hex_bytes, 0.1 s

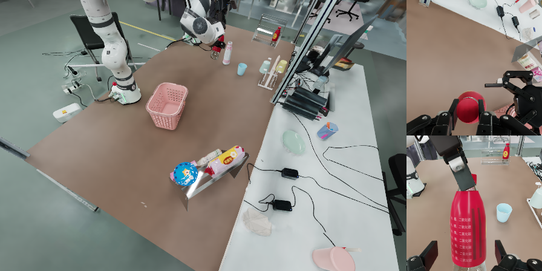R 129 535 1106, 35 58 74, 90 1 -43, 81. L 165 479 1177, 13 75 -65, -36 -57 -74, 30. Camera 884, 6 82 57, 100 -8 0

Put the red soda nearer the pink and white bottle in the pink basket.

7FE8018748008008002DA800800800800800800FFD
